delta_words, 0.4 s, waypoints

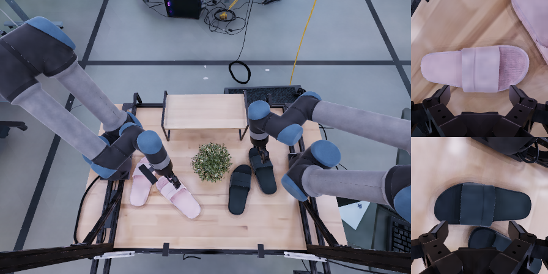R 237 912 332, 20 95 -23, 24 -28 -93, 85. L -163 929 213, 13 96 -26, -68 28 68, 85. Camera 1038, -1 91 42, 100 1 0

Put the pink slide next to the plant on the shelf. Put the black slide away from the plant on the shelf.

R right 18 down 71 near 14 cw 6 tipright 2 L right 5 down 54 near 15 tipaway 0
